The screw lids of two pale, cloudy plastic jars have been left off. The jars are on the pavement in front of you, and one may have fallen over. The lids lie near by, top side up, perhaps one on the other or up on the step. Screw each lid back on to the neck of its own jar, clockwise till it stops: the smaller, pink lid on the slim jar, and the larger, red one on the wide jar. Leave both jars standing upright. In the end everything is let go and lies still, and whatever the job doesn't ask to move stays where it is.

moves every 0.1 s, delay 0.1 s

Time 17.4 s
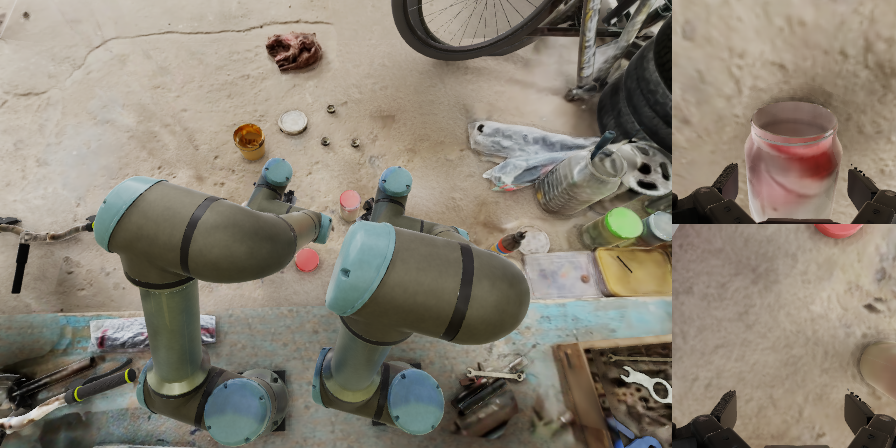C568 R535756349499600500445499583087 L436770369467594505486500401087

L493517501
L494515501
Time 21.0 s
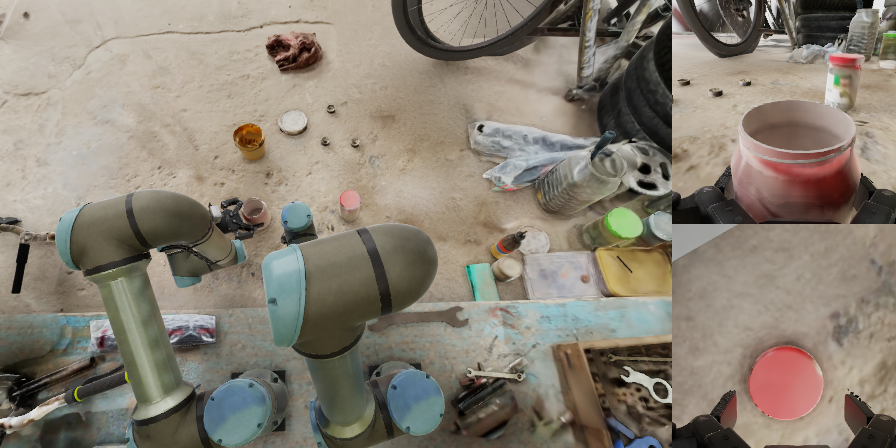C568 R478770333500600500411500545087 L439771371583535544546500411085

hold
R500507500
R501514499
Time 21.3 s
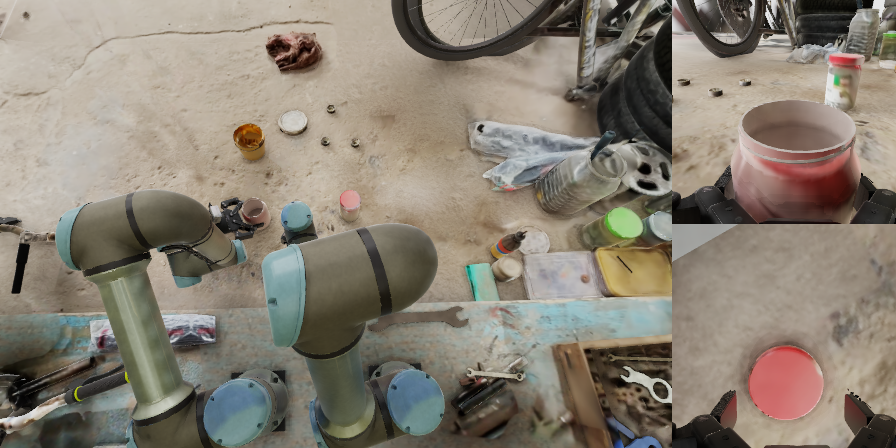C568 R478771333500600501411500545087 L439771371583535544546500411085

R502520498
R502520497
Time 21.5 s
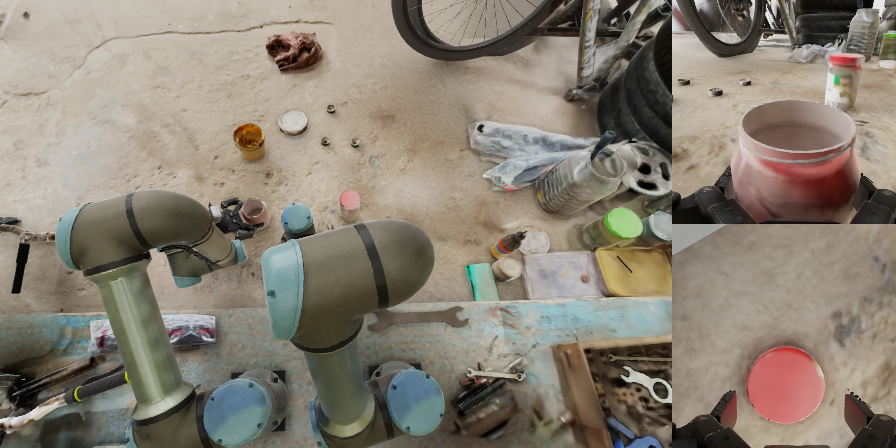C568 R478774333500600501411500545087 L439771371583535544547500411085

R502520498
R501520499
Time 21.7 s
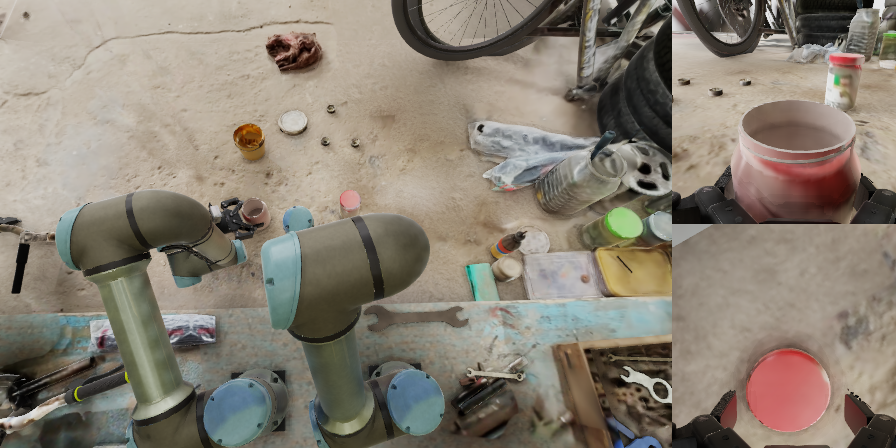C568 R479777333500600501411500545087 L439771371583535544547500411085

R501518500
R500516500
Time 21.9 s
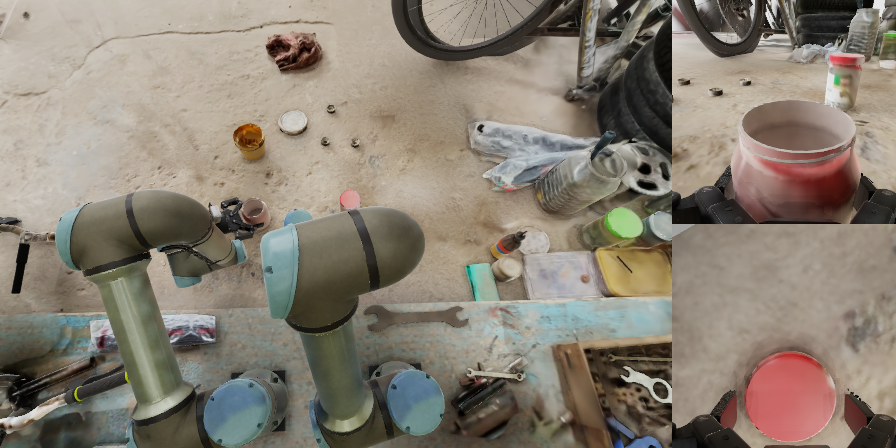C568 R479781332500600500411500545087 L439771371583535544547500411085

R500511501
R500509501
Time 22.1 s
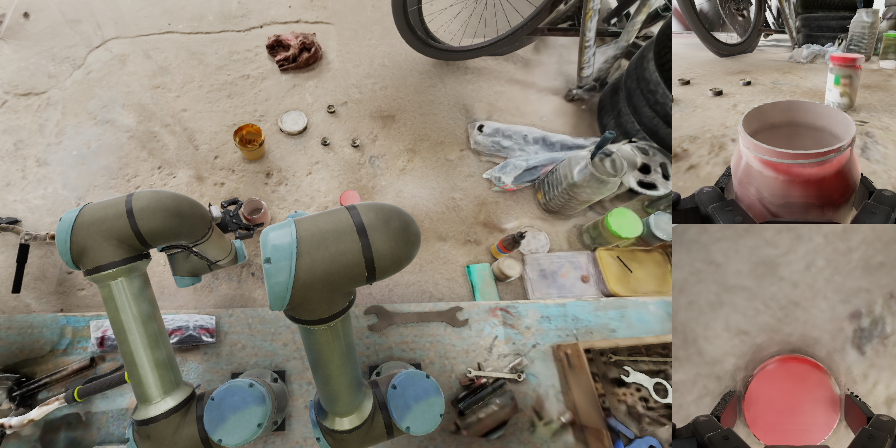C568 R479783332500600500411500545087 L439771371583535544547500411085

R500505501
R500503501
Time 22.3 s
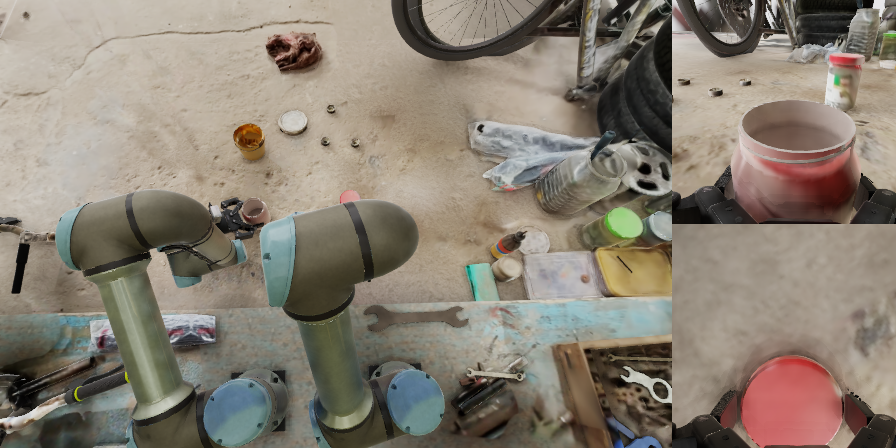C568 R479784332500600500411500545087 L439771371583535544547500411085

R500500501500500500475
R500500501500500500475
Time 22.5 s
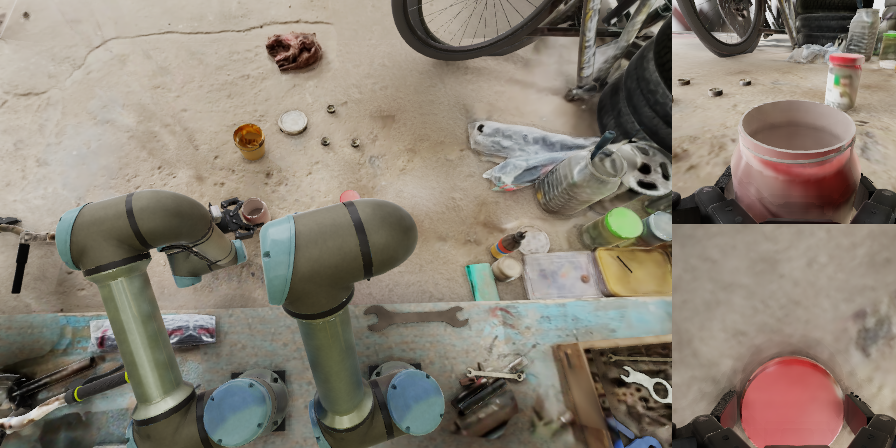C568 R479784332500600500411500545087 L439771371583535544547500411085

R500500500500500500477
R500500500500500500483
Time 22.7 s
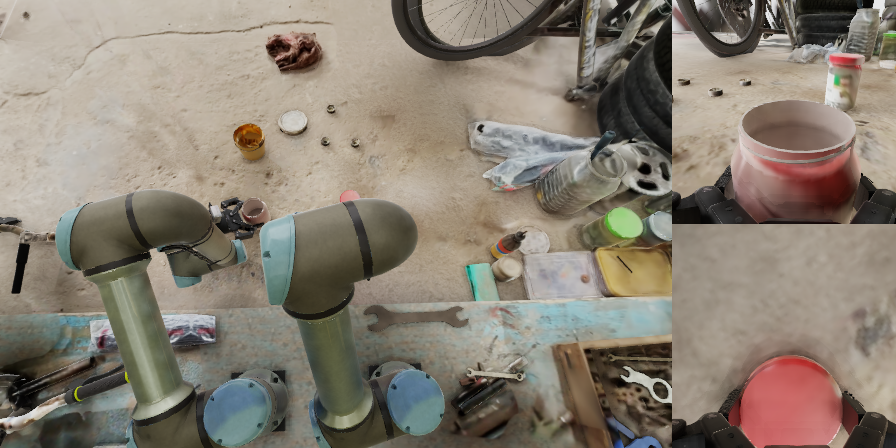C568 R479784333500600500411500545080 L439771371583535544547500411085

R500497500500500500483
R500493500500500500483
R500486500
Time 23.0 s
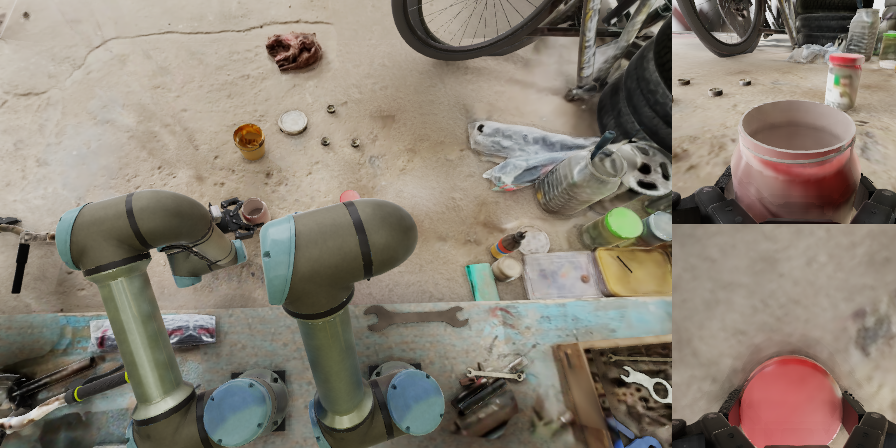C568 R479784333500600500411500545080 L439771371583535544546500411085

R500481500
R490472508
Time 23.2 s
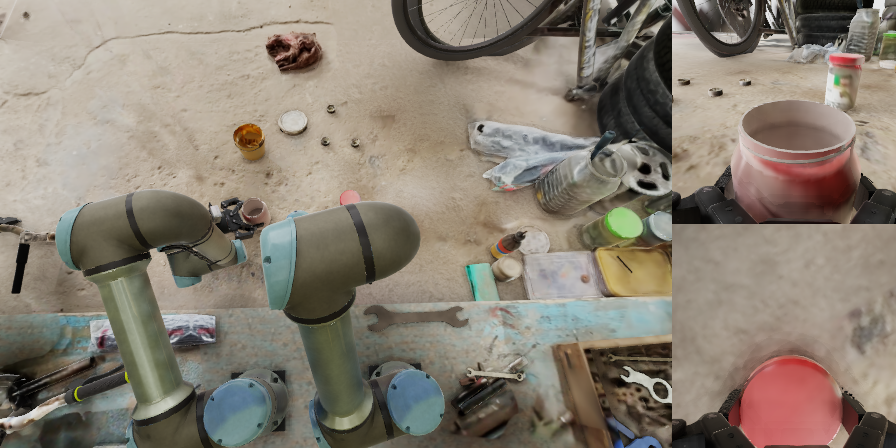C568 R479782333500600500411500545080 L439771371583535544547500411085

R480465516500499501490
R467457527501497502490
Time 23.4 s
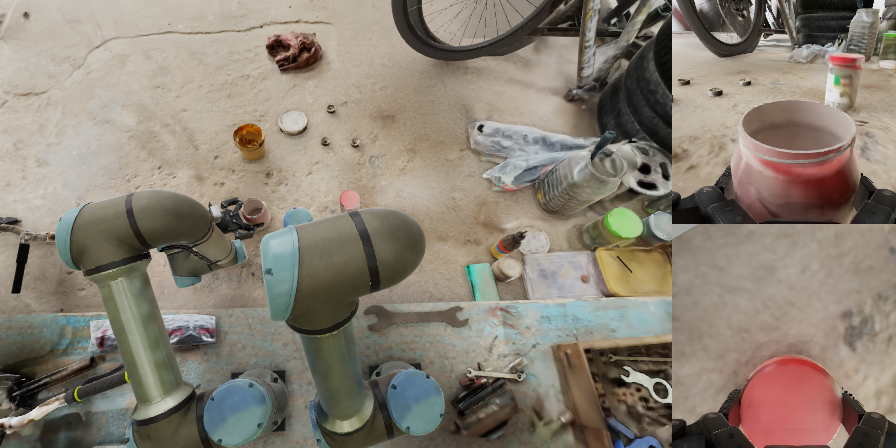C568 R477777334500600500411500545080 L439771371583535544547500411085

R464455530501497503490
R458455535501497502490
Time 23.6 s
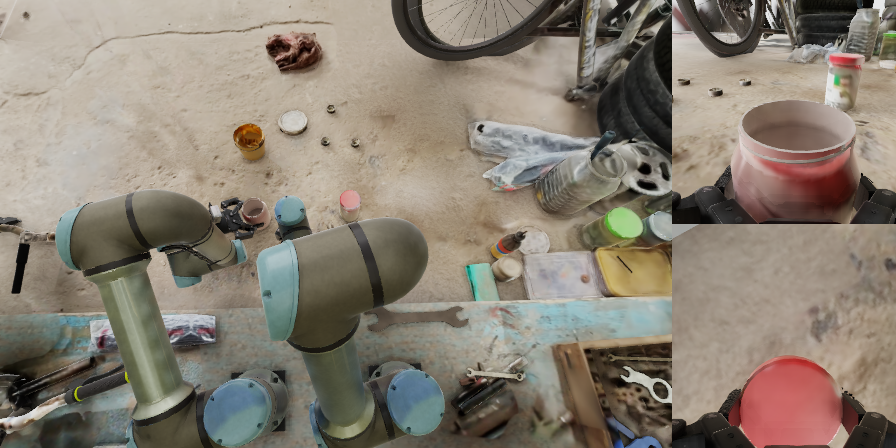C568 R471769339499600501410499544080 L439771371583535544547500411085

R457456536501497502490
R453462539501496501490
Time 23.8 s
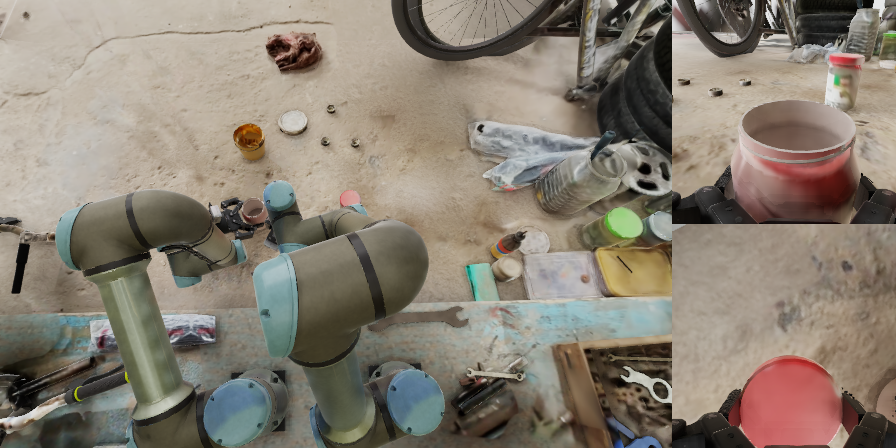C568 R462760347497600501409497542080 L439771371583535544547500411085

R453467540500497501490
R452478540500497499490
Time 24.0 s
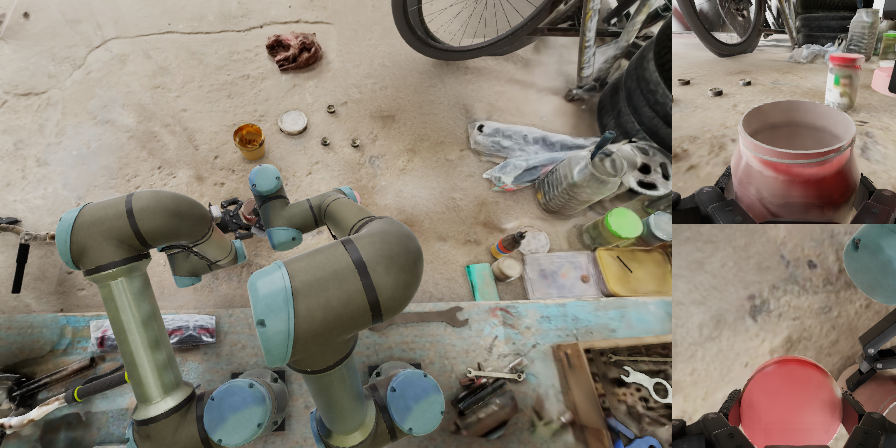C568 R453753354497600502408496539080 L439771371583535544547500411085

R453486538499498498490
R458494534499498497490
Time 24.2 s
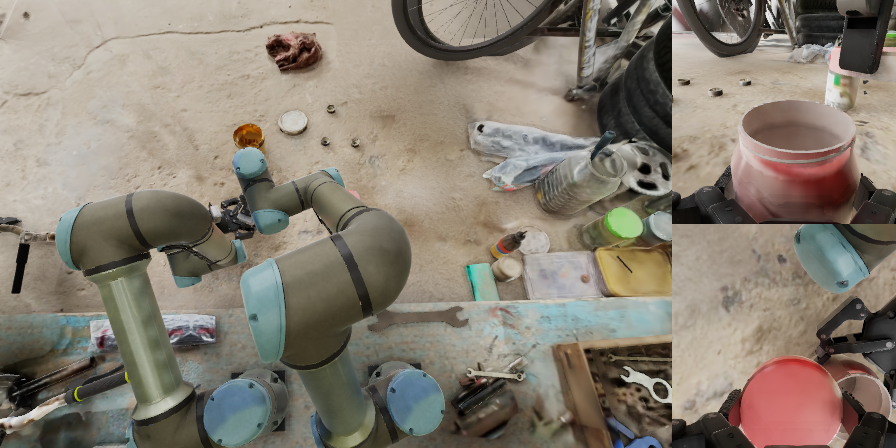C568 R447750360497600501408497538080 L439771371583535544547500411085

R462497530499499497490
R478503516
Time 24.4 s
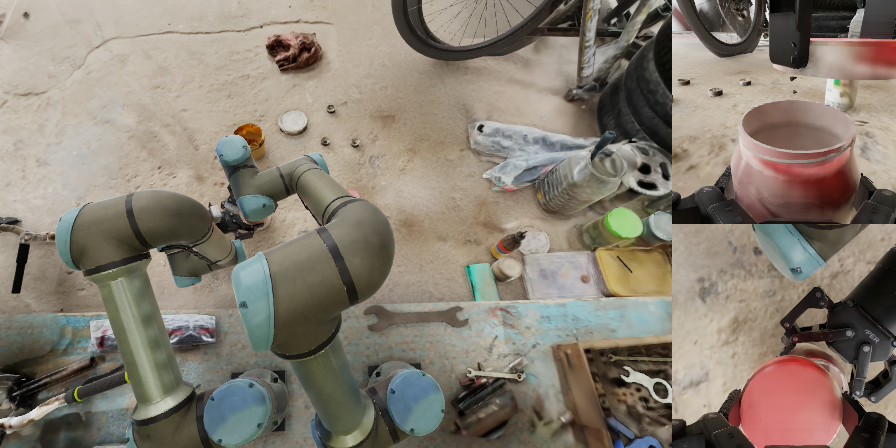C568 R440749366499600500407499537080 L439771371583535544547500411085

R490507507
R500507499
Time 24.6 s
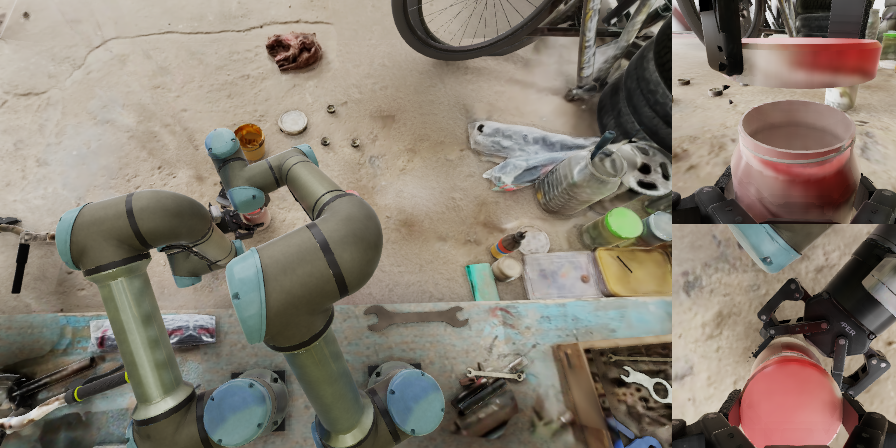C568 R435750369500600501407500537080 L439771371583535544547500411085

R500504499
hold
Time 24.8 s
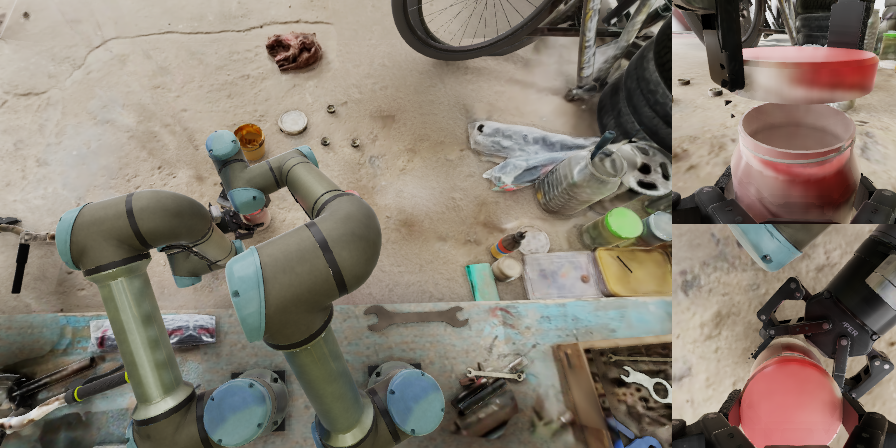C568 R435751369500600500407500537080 L439771371583535544547500411085

hold
R501506499
R501511498499500499490
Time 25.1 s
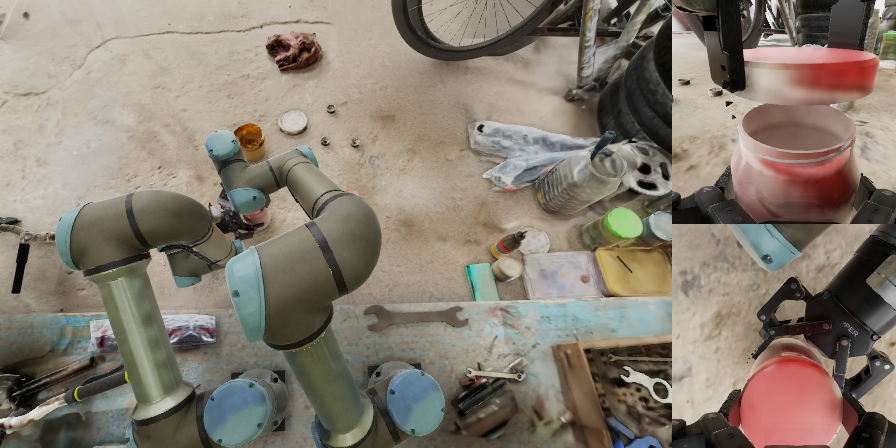C568 R435751369500600500407500537080 L439771371583535544547500411085

R501514498
R500513499499500498490
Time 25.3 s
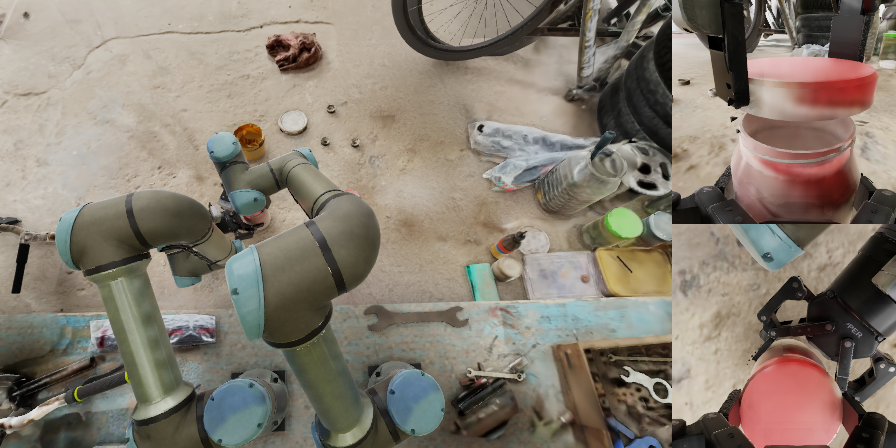C568 R436754369501600499407501537080 L439771371583535544547500411085

R499510500
R499509500
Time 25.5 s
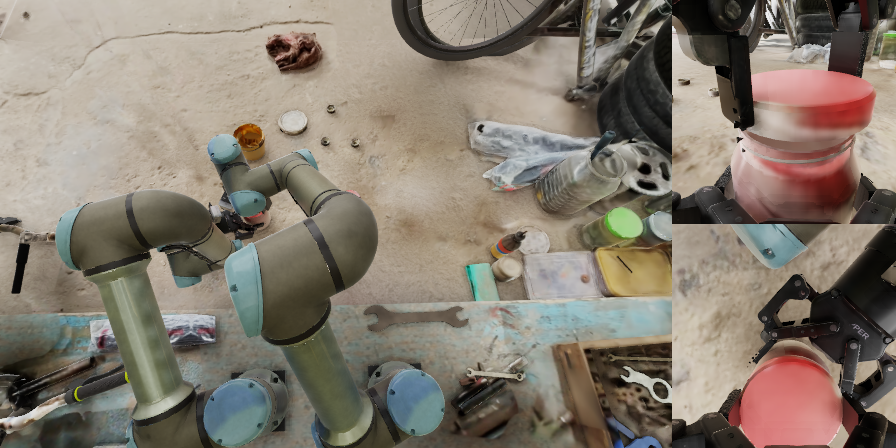C568 R436756369502600499407502537080 L439771371583535543547500411085

R500508499
R501509499
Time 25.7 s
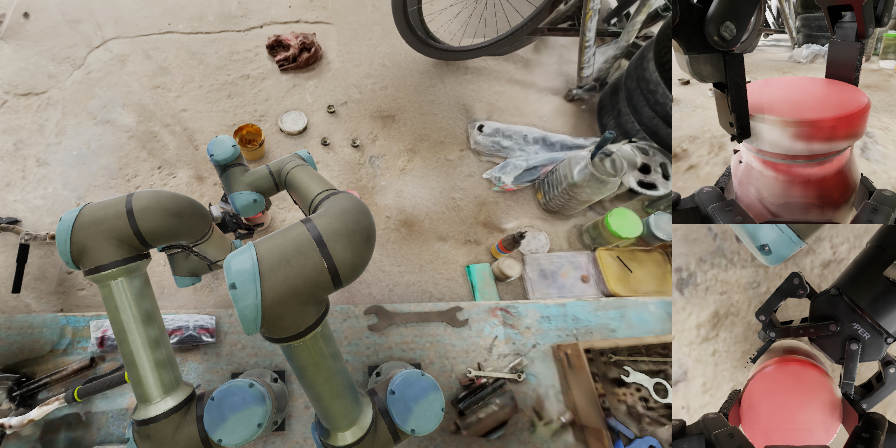C568 R436757369502600500407502537080 L439771371583535543546500411085

R500508499
R500507500
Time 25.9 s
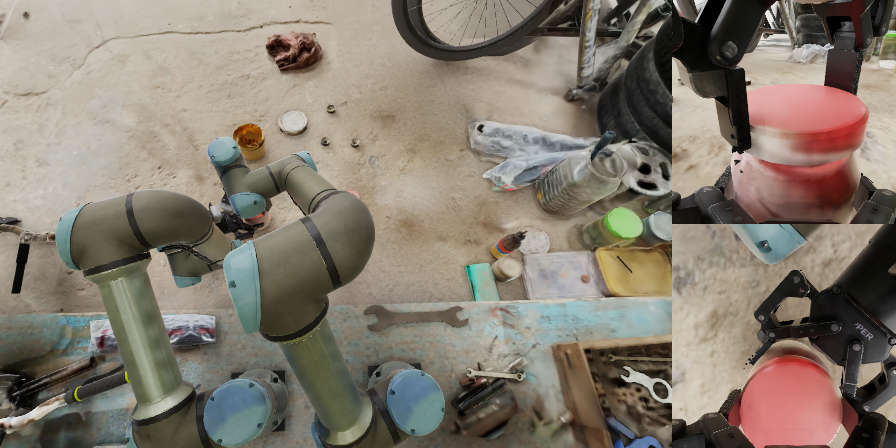C568 R436758369502600500407502537080 L439771371583535543546500411085

R500504500
hold
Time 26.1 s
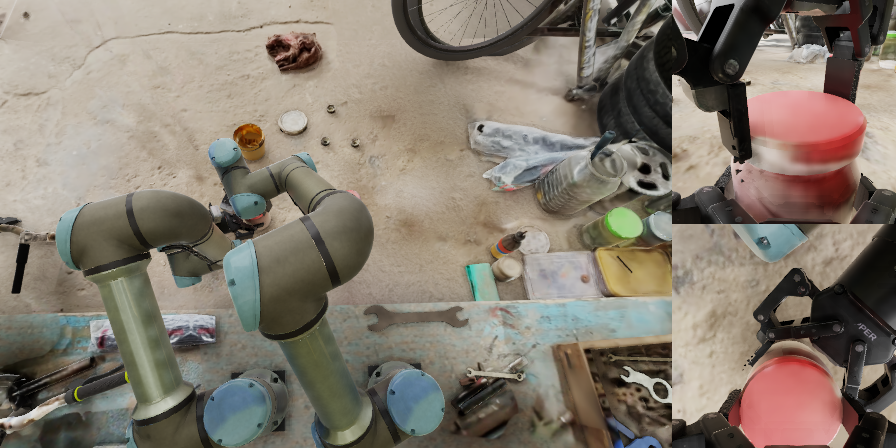C568 R436760369502600499407502537080 L439771371583535543546500411085

hold
hold
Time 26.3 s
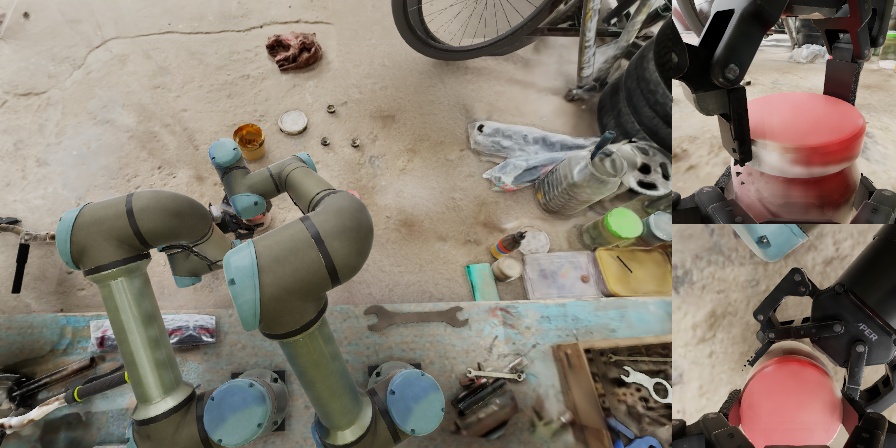C568 R436760369502600499407502537080 L439771371583535543546500411085

R500500500500508500490
R500499500500515500490
R500499500500529499490
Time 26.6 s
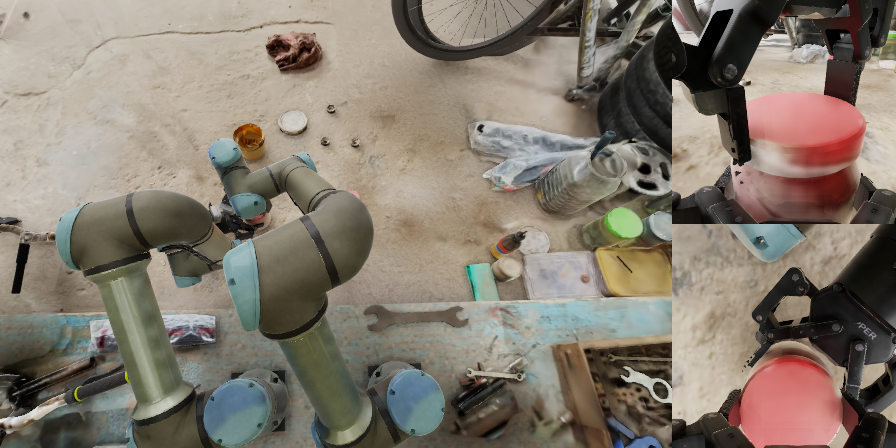C568 R436760369502600499411502545080 L439771371583535543546500411085

R499499499500536499490
R499500500501543499490
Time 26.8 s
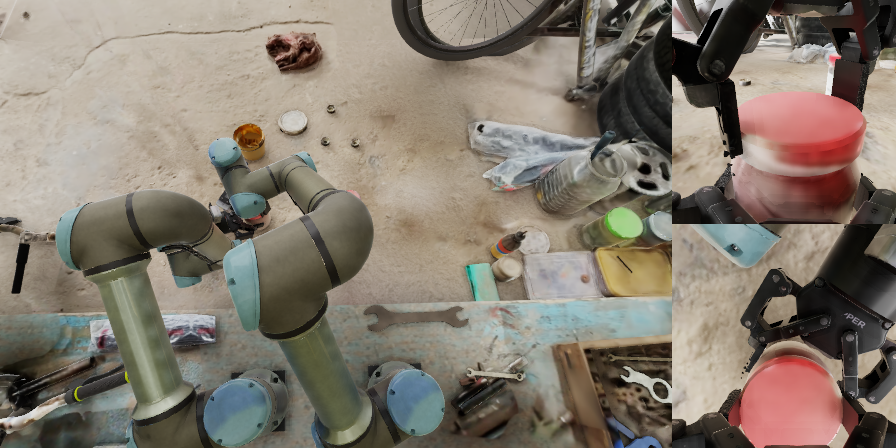C568 R436759369502600499418503557080 L439771371583535543546500411085

R499500500501544500490
R499500500501545500490
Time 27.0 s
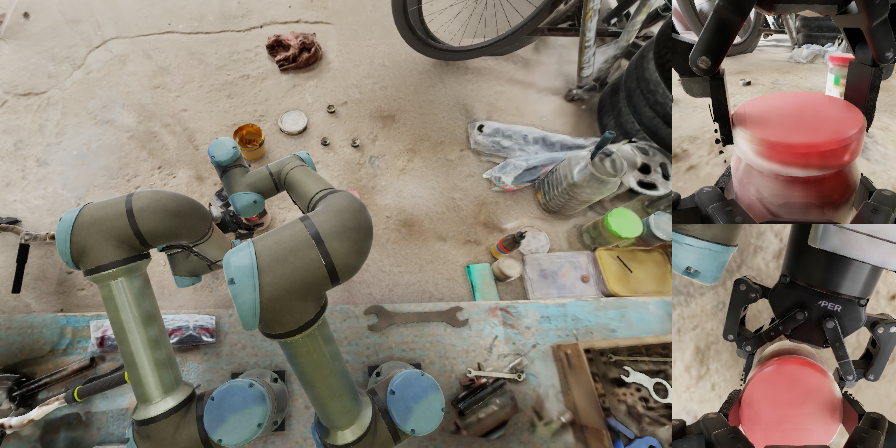C568 R436759369503600499437503577080 L439771371583535543546500411085

R499500500501545500490
R500500500501544499490
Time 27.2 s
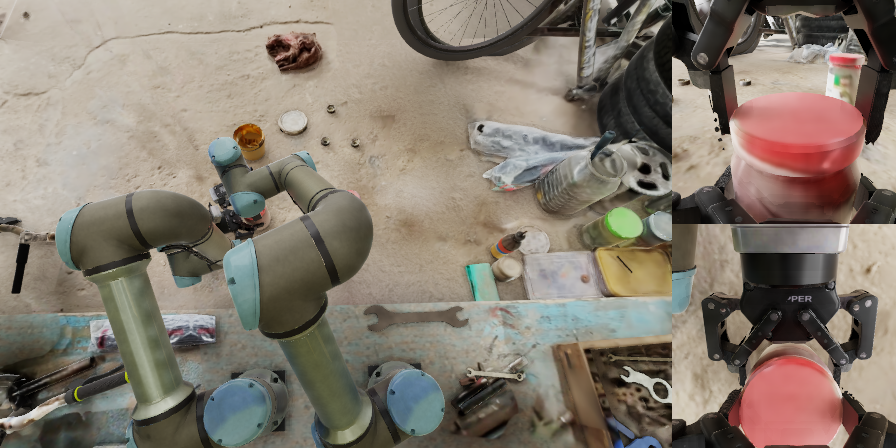C568 R436759369502600499461502592080 L439771371583535544547500411085

R500500500501544500490
R500500500500538500490
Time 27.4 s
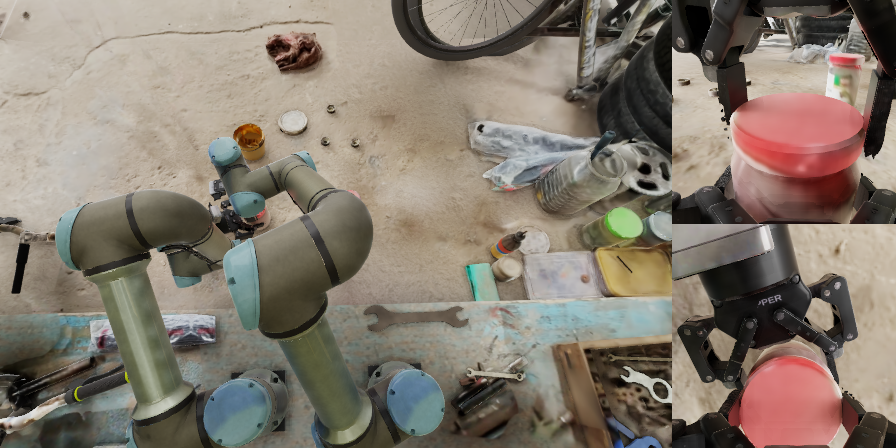C568 R436760369503600499488502599080 L439771371583535544547500411085

R499500500500532500490
R500499499500523500490
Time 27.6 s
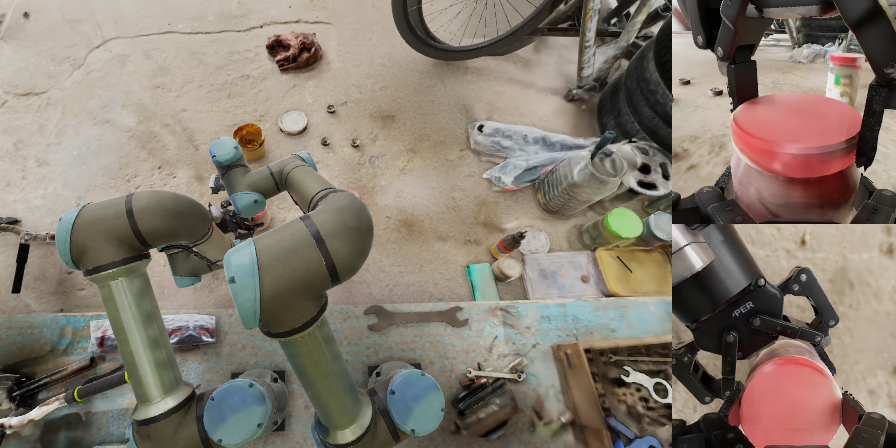C568 R436760369502600498512502599080 L439771371583535544547500412085

R499500500501518500490
R499500500501515500490
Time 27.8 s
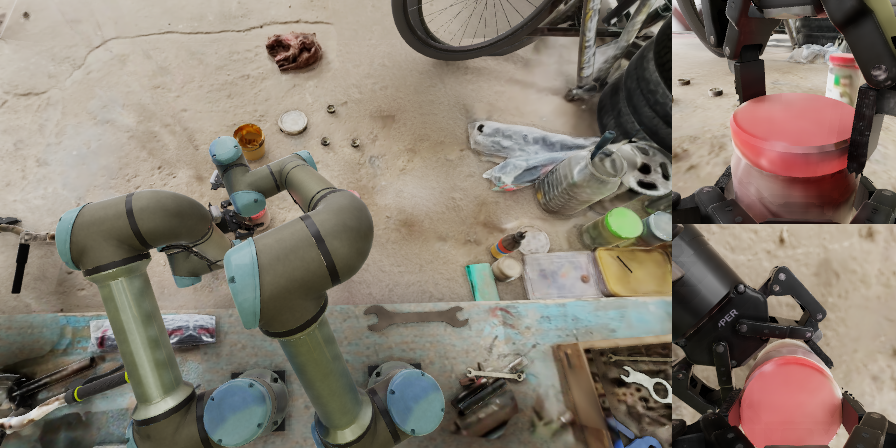C568 R436760369502600498526501597080 L439771371583535544547500411085

R499499500500515500490
R500499499500515500490
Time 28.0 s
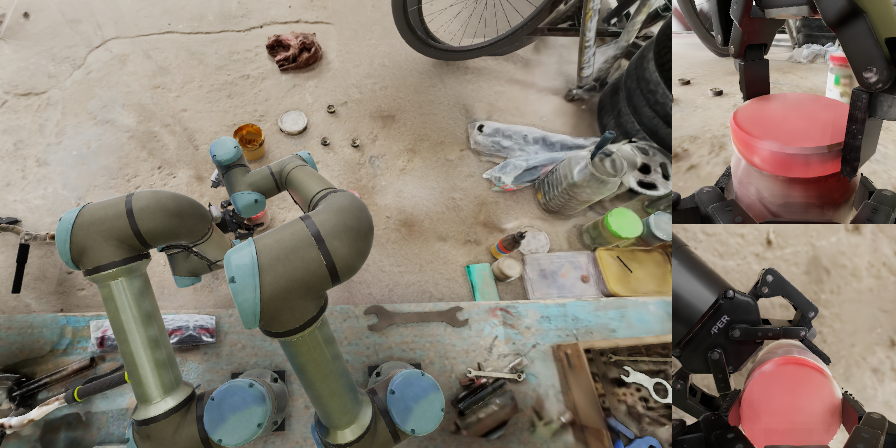C568 R436760369502600498535501594080 L439771371583535544547500411085

R500500499500515500490
R501500499500509500490
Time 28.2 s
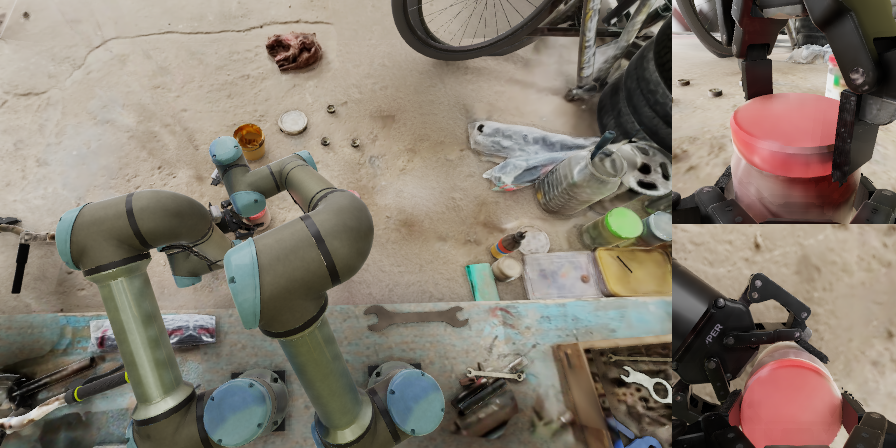C568 R435759369502600498544501590079 L439770371583535543546500411085

R501500499500504500490
hold
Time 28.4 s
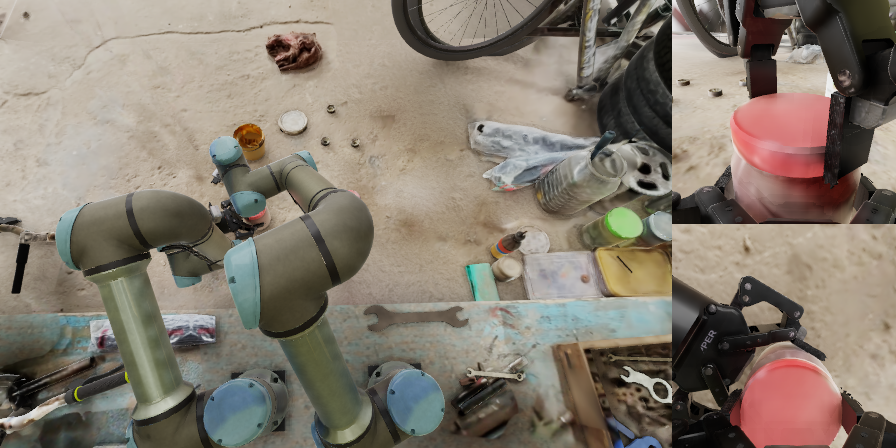C568 R435759369502600498549501587078 L439770371583535543546500411085

hold
hold
R501500499500500500514 L500502500
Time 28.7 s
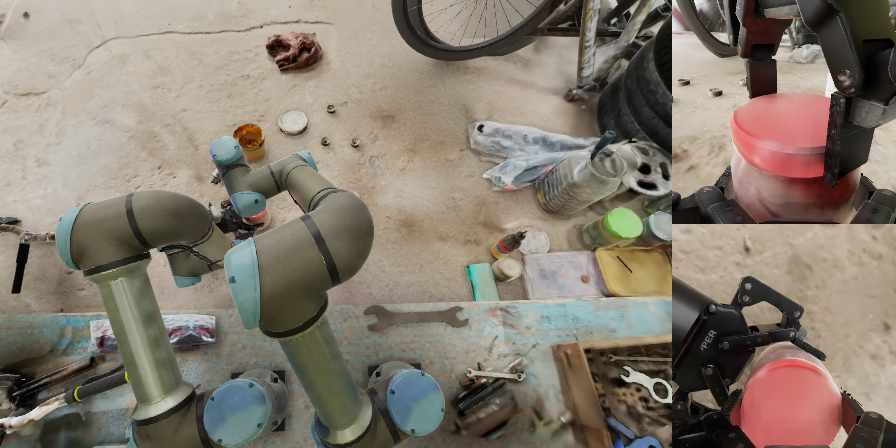C568 R435759369502600498549501587078 L439771371583535543546500411085

R501500499500500500510 L500505500
R501496499500500500510 L500506500
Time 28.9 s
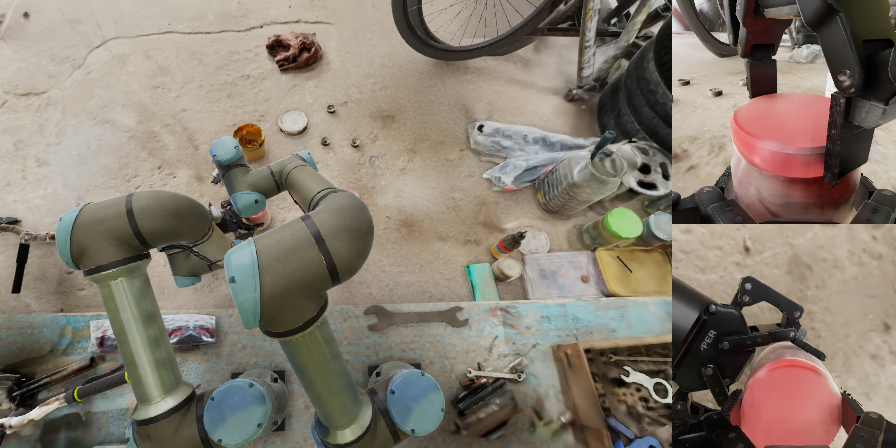C568 R435760369502600498549501587081 L439771371583535544546500411085

R500491499 L500506500
R500484500 L500504500500500500514
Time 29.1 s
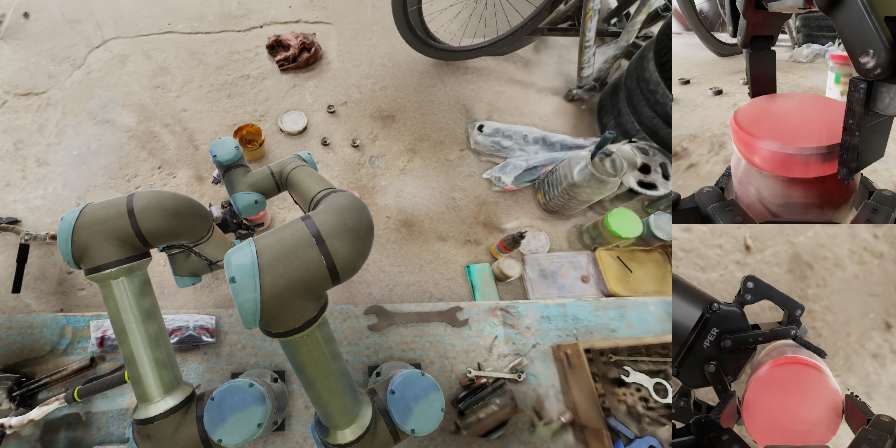C568 R436759369502600498549501587087 L439772371583535544546500411085

R500479501 L500503500
R499469501 L495500496
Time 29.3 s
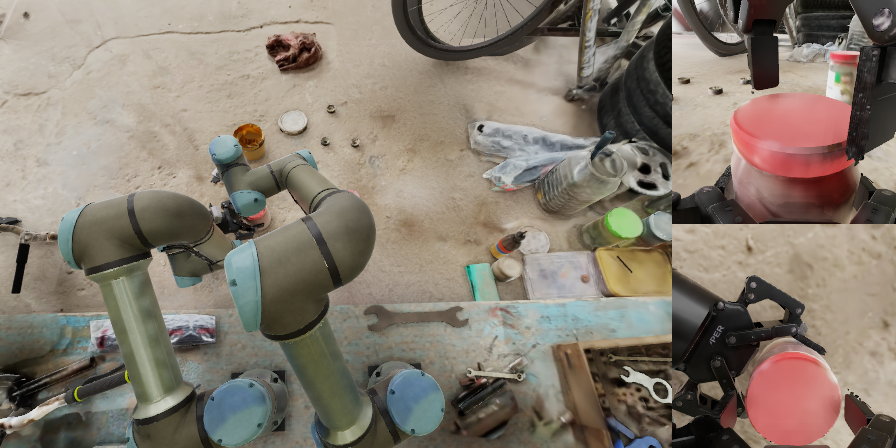C568 R436756368502600498549501587087 L439772372583535544546500411086

R499463501 L489497493
R499458501 L478491487
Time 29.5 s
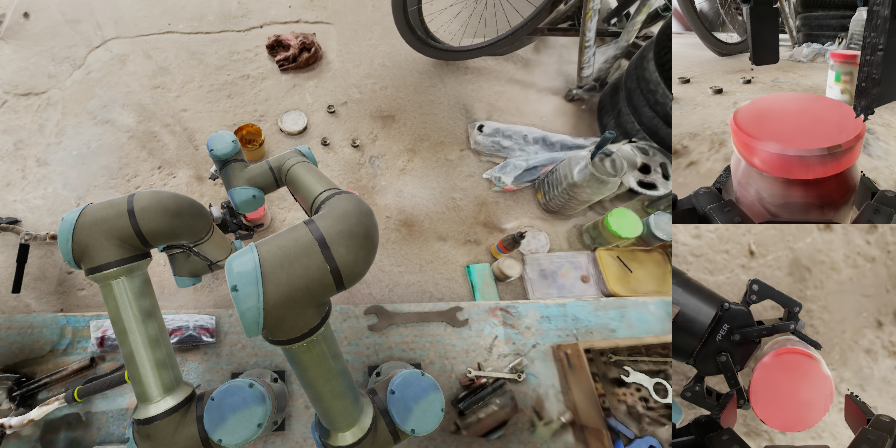C568 R436750368502600498549501587087 L437772370583535544547500411088

R499458501 L472488485
R499463502 L468483483
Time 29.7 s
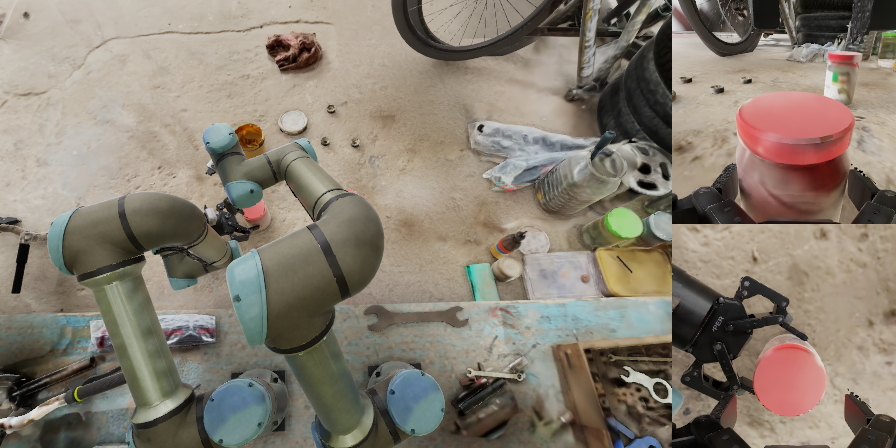C568 R436743368502600498549501587087 L433770368583535544547500411088

R499469501 L470481484
R499480501 L473480486
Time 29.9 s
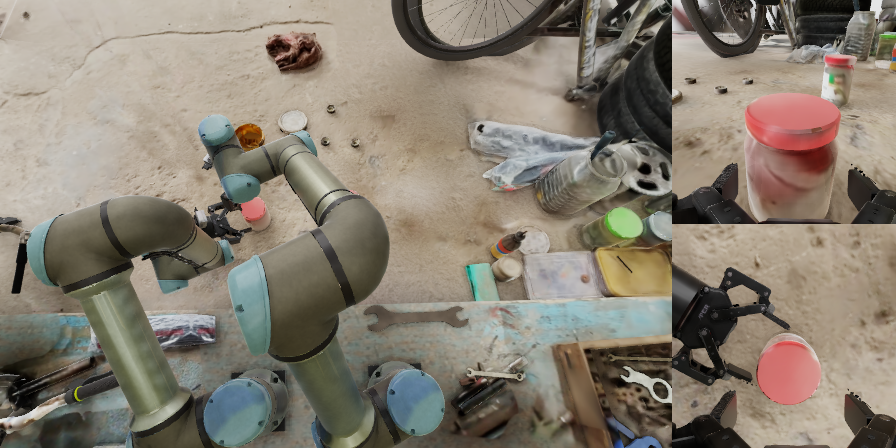C568 R436738369502600498549501587087 L428768366583535543546500411088

R499485501 L477483488
R499493501 L484489492
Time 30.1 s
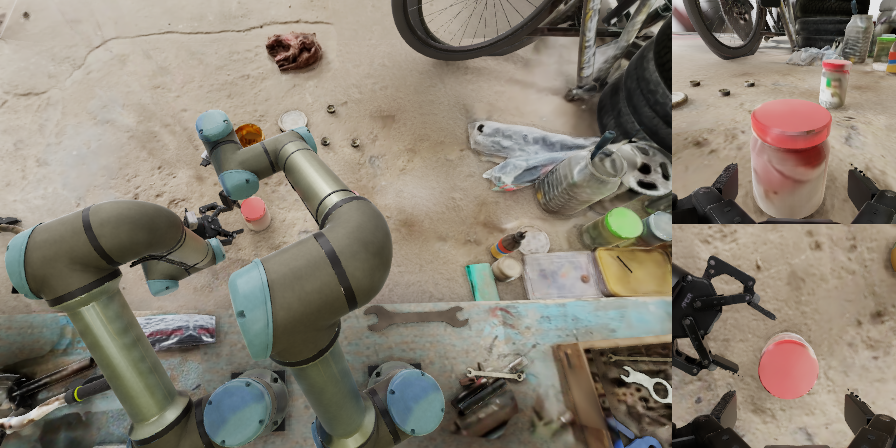C568 R436735369502600498549501587087 L424764363583535543546500411088

R499495501 L490492494
R499498501 L496497497
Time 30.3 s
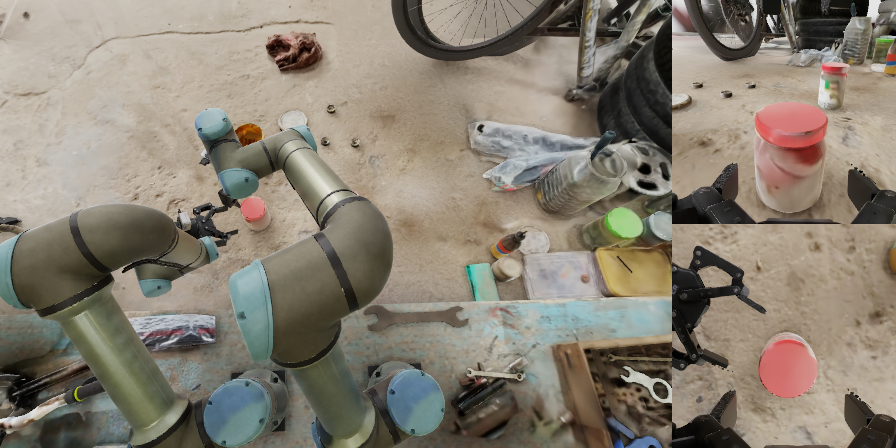C568 R436734369502600498549501587087 L421762362583535544546500411088

R499498501 L498498499
R499498501
